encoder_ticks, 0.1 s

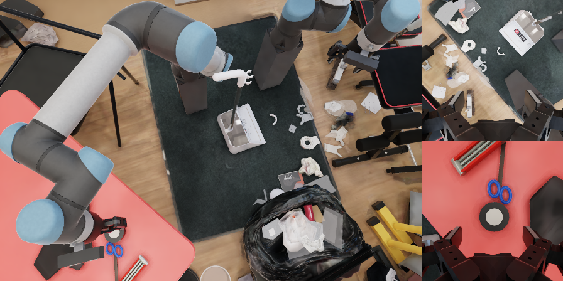R joints -227 -66 59 -91 -83 -41, 592 -648 817, 17 -2 -99, -10 -100 0, 85. L joints -205 -116 116 -88 -91 17, 327 243 750, -3 0 -100, -67 -74 2, 85. Camera 604 -340 1583, -20 7 -98, 33 95 0
-538,1301,2720,1016,1098,1581,85,-284,728,3364,1045,1017,2247,85

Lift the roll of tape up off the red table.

-539,1303,2722,1014,1098,1581,85,-284,728,3364,1045,1017,2247,85
